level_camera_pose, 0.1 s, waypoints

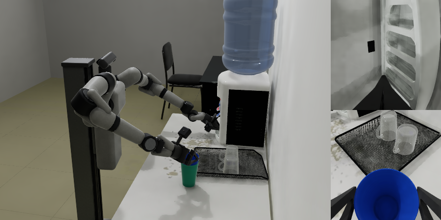R 105 728 1420, 64 50 58, 66 2 -75, 76. L 332 839 1961, 83 54 -16, -53 84 10, 0. Base. Camera 873, 0 34 94, 100 0 0
R526682605564550558566502425076 L583710740583554484447584510000 B500500500

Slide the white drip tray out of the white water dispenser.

R526684605564550558566502425070 L579710740582556484445583510000
